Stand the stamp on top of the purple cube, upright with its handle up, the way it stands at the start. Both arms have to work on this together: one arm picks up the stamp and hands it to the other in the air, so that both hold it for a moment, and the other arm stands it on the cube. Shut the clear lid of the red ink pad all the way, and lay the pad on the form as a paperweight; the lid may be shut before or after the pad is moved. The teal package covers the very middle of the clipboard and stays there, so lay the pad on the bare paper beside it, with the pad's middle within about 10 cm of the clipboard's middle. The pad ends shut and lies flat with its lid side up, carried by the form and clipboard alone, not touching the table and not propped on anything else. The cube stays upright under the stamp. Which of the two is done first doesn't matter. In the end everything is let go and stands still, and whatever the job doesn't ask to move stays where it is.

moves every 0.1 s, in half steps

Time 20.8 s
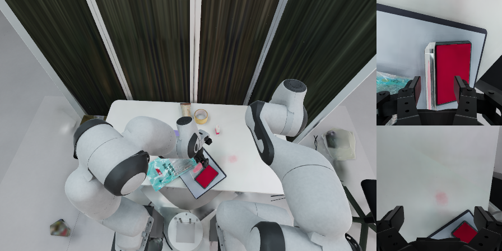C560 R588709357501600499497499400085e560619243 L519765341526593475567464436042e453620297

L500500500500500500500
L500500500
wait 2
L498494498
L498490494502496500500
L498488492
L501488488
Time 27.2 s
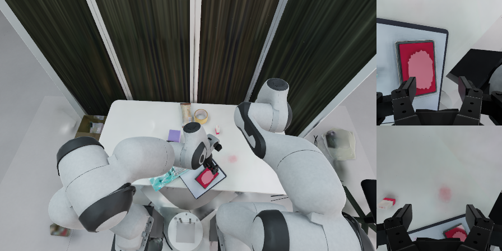C560 R579715364502600500529499404066e563617250 L529751329528594480565466432053e449616279

R478538545500460504494 L400450531516508503500
R478538545498460504494 L394462536518510501500
R477538547498460504494 L390470538516510501500
R475538551498462504494 L388474538516512501500
R475538553498462504495 L390476536516512503500
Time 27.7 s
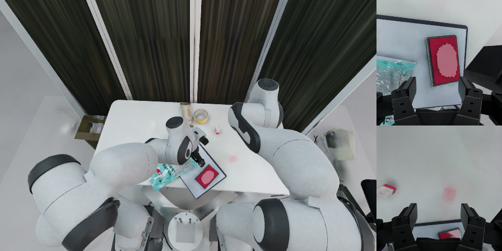C560 R573721369502600500551499414054e564616257 L512744338530595489560472425053e440615268

R475540553498462504493 L392476534516510501500
R477542553498460504493 L394474534516510501500
R477542553498462502495 L396474532516510501500
R477542553498462502500 L396474532516510501500
R477540553498462502500 L396474532516510501500
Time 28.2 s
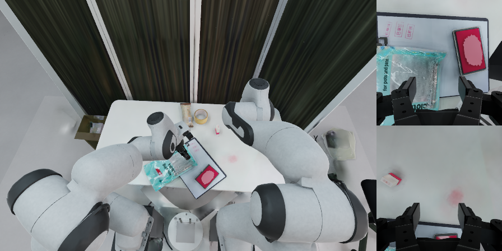C560 R567726375502600500569499428047e564615265 L496741347532595497555479420053e435616262

R479540551498462504500 L398476531516510501500
R479540551498460504500 L398476531514512501500
R479542549498460504500 L398476529514512499500
R479542549500462502500 L400476529514510499500
R479544549500462502500 L400478529514510499500
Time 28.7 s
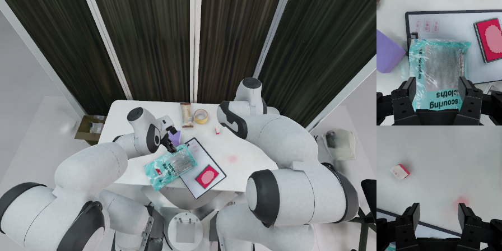C560 R563731380502600500583499445047e563615273 L479738356534594504550485415053e432616258

R479546549500462502500 L402478529514510499500
R479546549498462502500 L404478527514510499500
R479546549498460502500 L406476527514510499500e498506472
R479546551498460502500 L406476529514512499500e499506476
R479546551498462502500 L408474529514512501500
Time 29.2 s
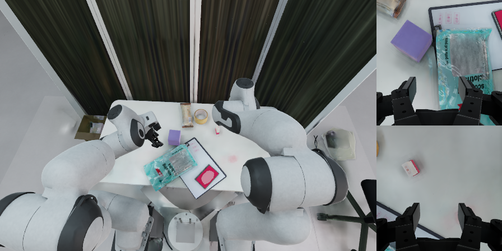C560 R558737385501600500594499465047e561616281 L462736364537592511545493411053e431617257

R477548551500462502500 L410472533514512499500
R477548551500462502500 L412470537512510499500
R477548547500462502500 L416472536512510499500
R484540541498470500500 L437480525506508500500
R480542543498468500500 L461488514502506502500
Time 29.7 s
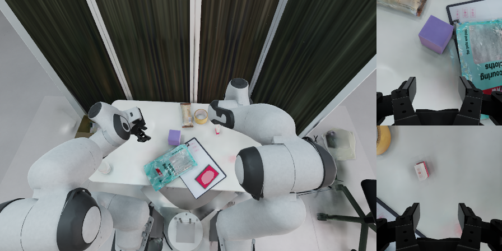C560 R554743390501600500599499484047e559617289 L448732370539590519541501409053e429617257

R478542545500466500500 L482496503498506502500
R478542545500466502500 L490500499496504504500
R484538539500474502500 L492502498496504504500
R486536535500476502500 L490500499496504504500
R488532533500478502500 L490500499496504504500
